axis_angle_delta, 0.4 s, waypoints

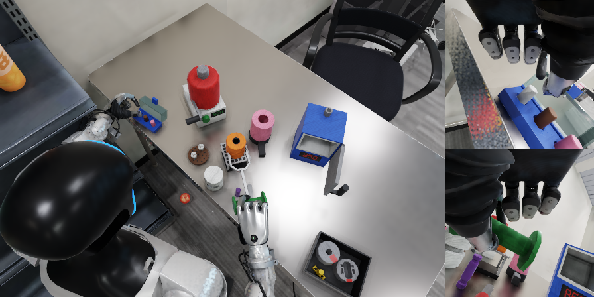R 212 -190 82, 65 34 -68, -60 -31 -73, 20, tips 13 -88 135, 13 -122 134, 15 -88 86, 26 -92 78, 38 -100 70. L 418 211 45, 41 -76 -51, 88 48 -1, 18, tips 7 88 129, 6 122 128, 11 95 81, 26 99 78, 41 102 69. Camera 1 -184 781, 43 13 -89, 28 -96 0

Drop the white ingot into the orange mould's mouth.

right position: 0.0 0.0 0.0; gripper: 0.0; thumb: 0.0 0.0 0.0; index: 0.0 0.0 0.0; little: 0.0 0.0 0.0
left position: 0.2 0.1 -2.1; rotation: -0.34 -0.27 0.90 0.7; gripper: 2.1; thumb: 0.0 0.1 0.0; index: 0.0 -0.1 0.0
